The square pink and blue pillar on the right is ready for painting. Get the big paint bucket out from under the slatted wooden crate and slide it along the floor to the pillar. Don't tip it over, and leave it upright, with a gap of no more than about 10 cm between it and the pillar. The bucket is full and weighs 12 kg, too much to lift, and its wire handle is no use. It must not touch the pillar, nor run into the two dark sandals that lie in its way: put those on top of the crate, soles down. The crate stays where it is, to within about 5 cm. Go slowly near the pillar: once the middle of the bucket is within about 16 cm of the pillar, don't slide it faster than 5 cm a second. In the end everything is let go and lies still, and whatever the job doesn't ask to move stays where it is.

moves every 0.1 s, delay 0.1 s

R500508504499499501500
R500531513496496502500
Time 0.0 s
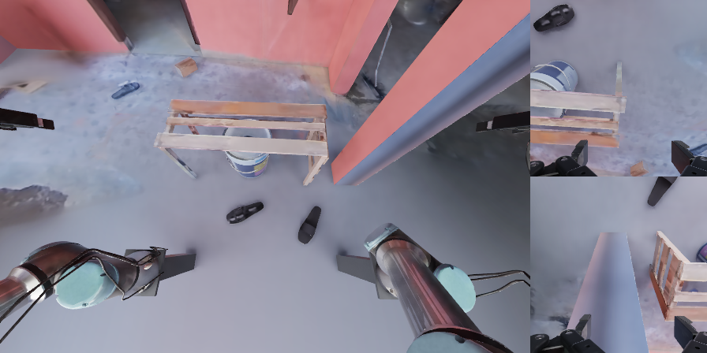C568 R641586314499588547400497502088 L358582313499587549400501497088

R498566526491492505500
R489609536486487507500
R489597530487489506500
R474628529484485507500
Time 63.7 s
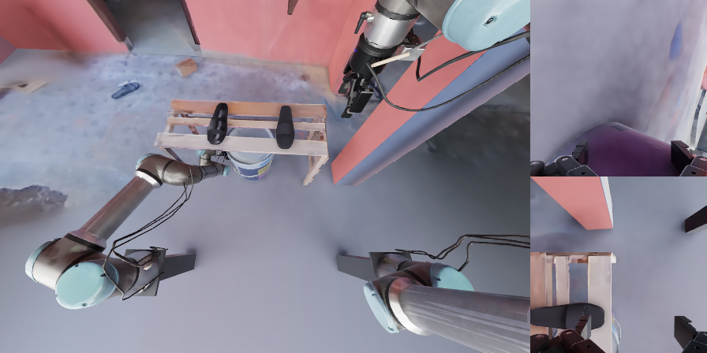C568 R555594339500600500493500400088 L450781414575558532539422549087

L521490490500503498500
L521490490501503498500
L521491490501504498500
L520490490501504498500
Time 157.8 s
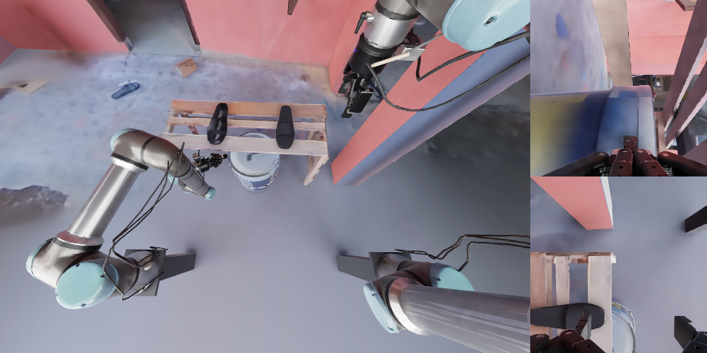C568 R555594339500600500493500400088 L441718369585516551514401508000

L500503501500508501500
L501503501500508501500
L501503501500507501500
L502503500499507501500
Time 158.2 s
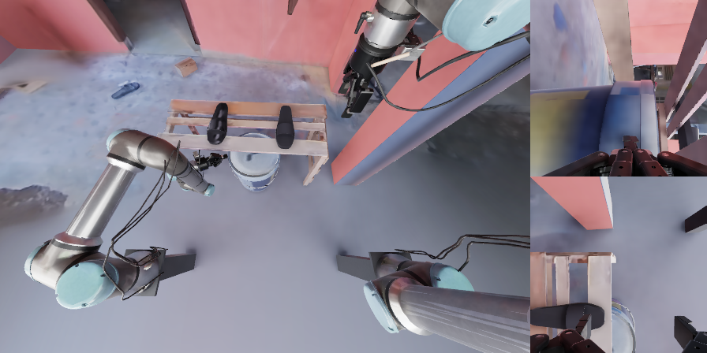C568 R555594339500600500493500400088 L441719369588517545515401507000

L503503500499505500500
L503502500499504500500
L503501501
L502501500
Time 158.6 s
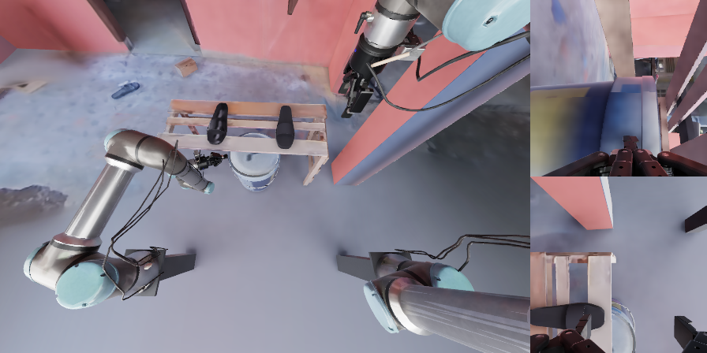C568 R555594339500600500493500400088 L442719369590517540516401507000

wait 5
L501500500
L501499500
L502498500
L502497499
L502497499
L502496500
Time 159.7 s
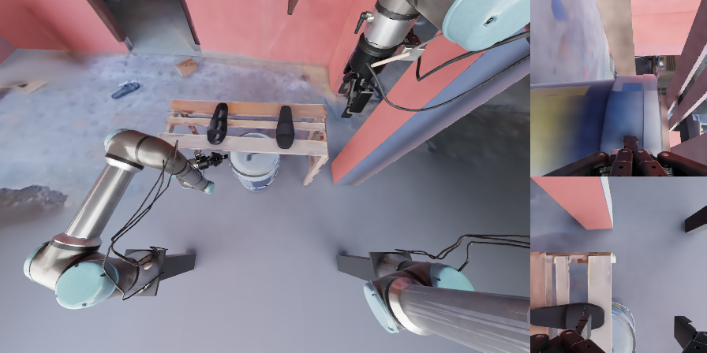C568 R555594339500600500493500400088 L442720369590517539516402507000

L501496500
L501496500
L501496500
L501497500
L501497501
L501497501
L501497501
L501497501
L501497501
L501498501
L501498501
L502497500
L502497500
L502497500
L503497500
L503496500
L503496500
L503496500
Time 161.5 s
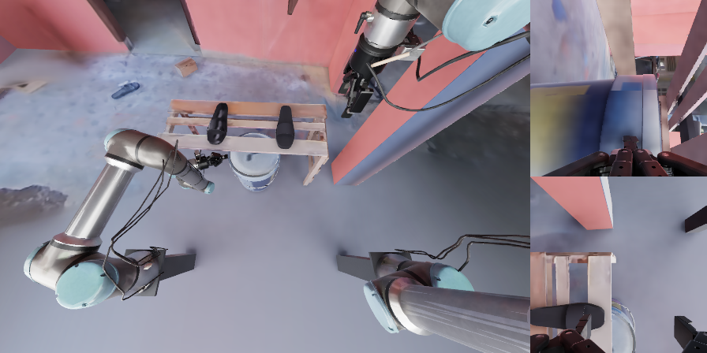C568 R555594339500600500493500400088 L442719369590518540516402508000

L503496500
L503496500
L503496500
L503496500
L503496500
L503496500
L503496500
L503496500
L503496500
L503496500
L503496500
L503496500
L504496500501500499500
L504496500
L504495500502500498500
L504495500502500498500
L500500500500500500500
hold
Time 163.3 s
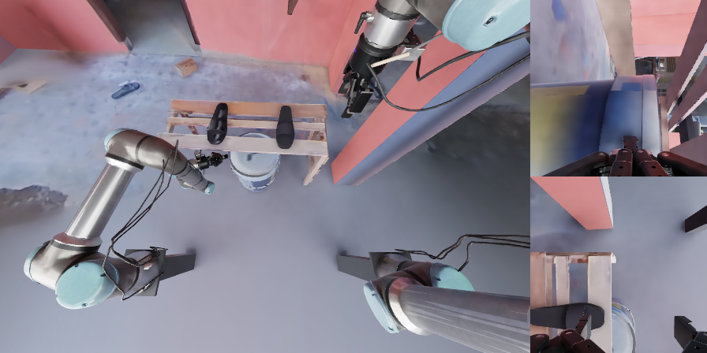C568 R555594339500600500493500400088 L442719369590517540515401508000

L499500500
L494500499
L490500497
L489499497
L490499499
